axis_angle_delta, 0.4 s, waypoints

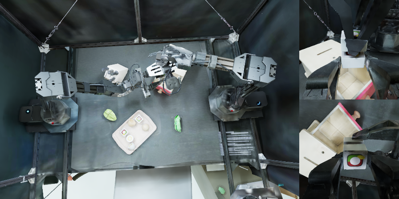R 131 -103 202, 0 -1 -100, -28 96 -1, 36. L 129 -95 167, 28 -96 0, -96 -28 1, 37. Camera -197 -21 1030, 24 -1 -97, -7 -100 0

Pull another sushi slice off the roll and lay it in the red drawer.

right position: 0.5 -1.1 -0.9; rotation: -0.15 -0.37 -0.92 27.0; gripper: 2.0
left position: -1.8 2.0 -1.0; rotation: 0.20 0.65 -0.73 0.7; gripper: 2.0
